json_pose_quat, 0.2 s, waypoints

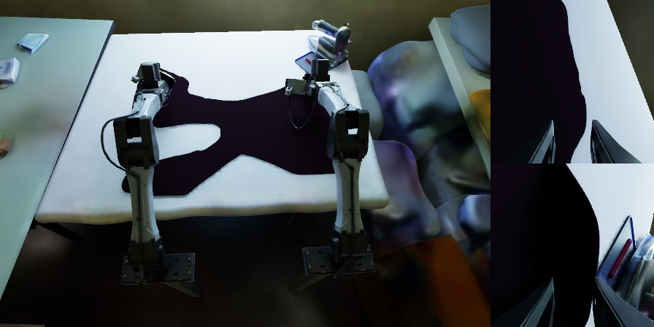R 672 -269 36, 72 1 -69, 69 -7 72, 34. L 698 289 59, 83 -6 -55, 45 -51 73, 32. Camera -148 29 908, 48 -3 -88, -5 -100 1
{"right": {"position": [0.672, -0.269, 0.036], "rotation": [0.266, 0.672, 0.627, 0.290], "gripper": 0.034}, "left": {"position": [0.698, 0.289, 0.059], "rotation": [0.256, 0.773, 0.423, 0.398], "gripper": 0.032}}

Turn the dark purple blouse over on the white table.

{"right": {"position": [0.628, -0.268, 0.113], "rotation": [0.280, 0.672, 0.621, 0.290], "gripper": 0.040}, "left": {"position": [0.651, 0.292, 0.156], "rotation": [0.295, 0.770, 0.430, 0.367], "gripper": 0.040}}
